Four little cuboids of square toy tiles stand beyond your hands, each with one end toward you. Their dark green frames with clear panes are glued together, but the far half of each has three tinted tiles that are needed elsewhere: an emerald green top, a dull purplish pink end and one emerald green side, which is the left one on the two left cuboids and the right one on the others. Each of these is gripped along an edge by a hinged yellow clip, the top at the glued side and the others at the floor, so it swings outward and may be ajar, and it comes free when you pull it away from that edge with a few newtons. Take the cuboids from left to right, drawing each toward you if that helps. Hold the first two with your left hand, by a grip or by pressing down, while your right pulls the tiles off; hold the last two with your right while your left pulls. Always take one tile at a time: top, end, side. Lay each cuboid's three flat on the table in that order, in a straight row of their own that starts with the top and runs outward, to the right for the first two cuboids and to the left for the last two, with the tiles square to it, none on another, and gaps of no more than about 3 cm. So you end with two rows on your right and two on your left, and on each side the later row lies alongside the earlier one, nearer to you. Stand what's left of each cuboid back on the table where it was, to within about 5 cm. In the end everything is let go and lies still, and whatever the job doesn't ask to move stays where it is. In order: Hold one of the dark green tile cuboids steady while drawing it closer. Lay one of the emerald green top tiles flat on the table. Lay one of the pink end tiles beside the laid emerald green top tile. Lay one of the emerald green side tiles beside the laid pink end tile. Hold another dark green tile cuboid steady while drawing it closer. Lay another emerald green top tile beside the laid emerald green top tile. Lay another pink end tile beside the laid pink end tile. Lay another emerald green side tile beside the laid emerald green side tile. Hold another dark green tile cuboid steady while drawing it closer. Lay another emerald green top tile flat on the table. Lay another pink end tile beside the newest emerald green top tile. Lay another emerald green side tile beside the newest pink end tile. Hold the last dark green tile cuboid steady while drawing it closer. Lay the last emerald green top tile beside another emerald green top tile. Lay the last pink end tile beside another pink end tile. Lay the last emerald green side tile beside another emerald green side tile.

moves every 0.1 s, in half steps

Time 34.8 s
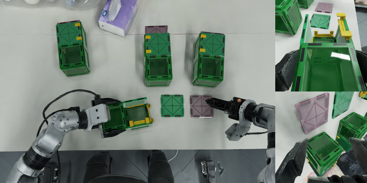C576 R556698287442573537422438499068e571644235 L487697277586547518520501402081e424680230

R506502493 L488520499490492506490
R505502495 L490520500493494505490
R507504495 L490518500493494505490
R507504495 L490520500493494505490
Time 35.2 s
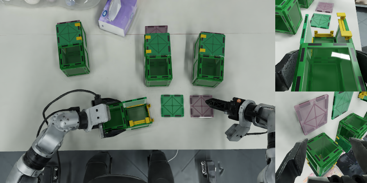C576 R555697287442573536422438499068e571644235 L487697277586548518520501402081e424680230

R505502497 L490520500491494504490
R503502497 L490520500493494505490
R502502498 L488520499491494504490
L490520500493494505490
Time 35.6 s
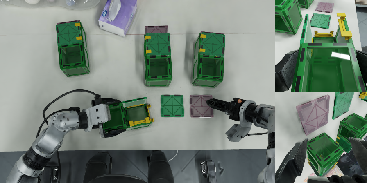C576 R556698287442573536421438499068e571644235 L487697277586548518520501402081e424680230

L490520498491494504490
L488520499491494504490
R484500501 L488520499491494504490
R469498501 L490520500493494505490
R440492503502498502468 L490520498491494504490
R420486509503498503468 L490520500491494504490
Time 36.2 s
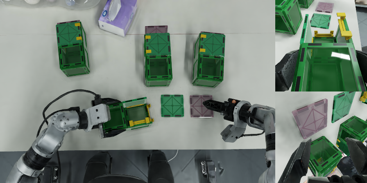C576 R553699286445575535420441501056e571644234 L487697277586548518520501402081e424680230

R406482510503498505481 L488520499493494505490
R395480512503500505500 L490520500493494505490
R388480515503500505500 L490520500491494504490
R379478519503500507500 L488520499491494504490
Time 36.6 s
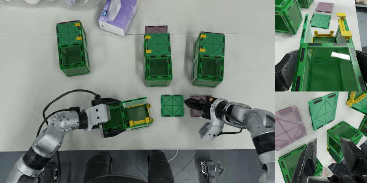C576 R535697288445576535419441500037e571644234 L487697277586548518520501402081e424680230

R381478519499502506500 L490520500491494504490
R390476517497508505500 L490520498493494505490
R418480511481522504500 L490520498493494505490
R441484506466534505500 L490520500493494505490
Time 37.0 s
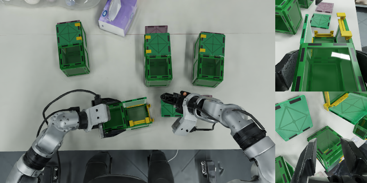C576 R519695291447578534420441510037e568646240 L487697277586548518520501402081e424680230

R453486502452544504500 L488520499491494504490
R451488498446548505500 L490520500491494504490
R449488497444550504500 L490520498491494504490
R452490496444550502500e466516544 L490520500491494504490
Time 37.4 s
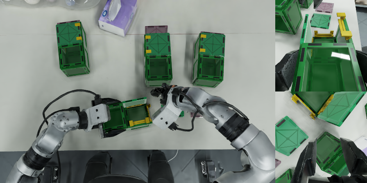C576 R511694292456587523428450549037e563648247 L487697277586548518520501402081e424680230

R454490494444550502500e460514544 L490520500493494505490
R453484498446552503500 L490520500493494505490
R455480500446554503500 L490520500493494505490
R455482499444554502500 L488520497491494504490
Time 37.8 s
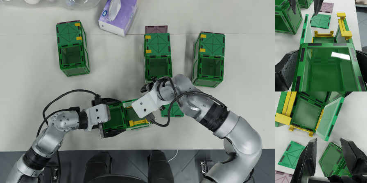C576 R503694291460592505448473581037e555649255 L487697277586548518520501402081e424680230

R458482497446552503500 L490520500491494504490
R460482495451548502500 L490520500491494504490
R466482497461538502500 L488520497491494504490
R472484498469530501500 L490520498493494505490
